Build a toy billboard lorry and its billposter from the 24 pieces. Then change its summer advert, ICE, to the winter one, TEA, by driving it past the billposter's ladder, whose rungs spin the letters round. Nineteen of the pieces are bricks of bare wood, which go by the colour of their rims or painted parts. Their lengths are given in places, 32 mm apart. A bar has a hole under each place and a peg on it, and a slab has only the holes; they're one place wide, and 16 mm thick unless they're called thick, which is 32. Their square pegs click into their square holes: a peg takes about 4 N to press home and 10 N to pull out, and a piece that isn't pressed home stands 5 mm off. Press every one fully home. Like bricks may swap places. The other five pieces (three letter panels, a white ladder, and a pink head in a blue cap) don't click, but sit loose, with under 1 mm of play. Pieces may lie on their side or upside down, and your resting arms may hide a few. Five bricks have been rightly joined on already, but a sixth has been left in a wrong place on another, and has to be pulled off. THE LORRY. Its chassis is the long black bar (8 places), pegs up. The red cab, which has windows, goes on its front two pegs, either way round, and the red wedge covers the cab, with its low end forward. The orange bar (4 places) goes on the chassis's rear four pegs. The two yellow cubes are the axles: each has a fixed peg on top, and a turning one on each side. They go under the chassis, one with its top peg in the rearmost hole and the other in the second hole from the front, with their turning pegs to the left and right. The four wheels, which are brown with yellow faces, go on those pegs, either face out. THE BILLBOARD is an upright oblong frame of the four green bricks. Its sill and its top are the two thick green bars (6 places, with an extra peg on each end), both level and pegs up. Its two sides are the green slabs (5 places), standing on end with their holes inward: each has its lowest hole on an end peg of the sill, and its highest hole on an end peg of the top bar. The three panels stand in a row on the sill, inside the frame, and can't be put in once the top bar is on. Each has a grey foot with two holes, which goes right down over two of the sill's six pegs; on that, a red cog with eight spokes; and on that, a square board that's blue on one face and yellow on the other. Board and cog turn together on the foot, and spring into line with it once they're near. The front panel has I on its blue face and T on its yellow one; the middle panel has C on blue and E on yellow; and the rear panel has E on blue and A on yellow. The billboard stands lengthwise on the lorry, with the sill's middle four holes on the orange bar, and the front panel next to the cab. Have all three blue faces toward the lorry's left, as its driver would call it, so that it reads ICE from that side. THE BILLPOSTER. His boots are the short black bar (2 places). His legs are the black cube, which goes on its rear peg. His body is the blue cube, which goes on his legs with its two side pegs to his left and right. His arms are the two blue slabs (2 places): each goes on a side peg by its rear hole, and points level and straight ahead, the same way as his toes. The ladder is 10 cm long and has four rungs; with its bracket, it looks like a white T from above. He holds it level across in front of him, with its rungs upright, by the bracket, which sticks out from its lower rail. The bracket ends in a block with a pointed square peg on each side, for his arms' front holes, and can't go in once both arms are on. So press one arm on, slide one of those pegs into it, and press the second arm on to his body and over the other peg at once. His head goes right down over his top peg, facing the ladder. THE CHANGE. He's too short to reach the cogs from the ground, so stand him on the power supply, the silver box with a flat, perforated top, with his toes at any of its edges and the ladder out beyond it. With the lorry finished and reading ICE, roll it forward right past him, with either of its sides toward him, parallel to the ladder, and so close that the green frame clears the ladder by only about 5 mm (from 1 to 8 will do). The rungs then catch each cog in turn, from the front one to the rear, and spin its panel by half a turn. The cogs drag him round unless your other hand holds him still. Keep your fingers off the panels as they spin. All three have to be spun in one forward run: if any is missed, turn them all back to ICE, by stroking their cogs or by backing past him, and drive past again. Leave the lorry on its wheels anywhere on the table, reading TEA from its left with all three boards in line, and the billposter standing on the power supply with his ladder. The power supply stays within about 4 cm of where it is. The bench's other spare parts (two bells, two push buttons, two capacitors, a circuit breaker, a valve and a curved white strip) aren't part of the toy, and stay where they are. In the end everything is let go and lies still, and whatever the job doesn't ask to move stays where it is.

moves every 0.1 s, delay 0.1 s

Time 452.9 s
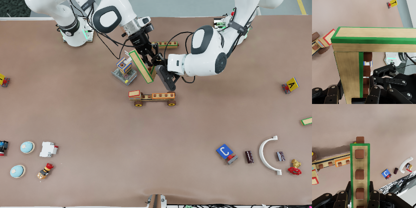C570 R492698374546573449587452510032e378594450 L488695369432564534455426549044e601600431

hold
hold
L500500499500500499516
L500500499500500499516
L500500499500500499516
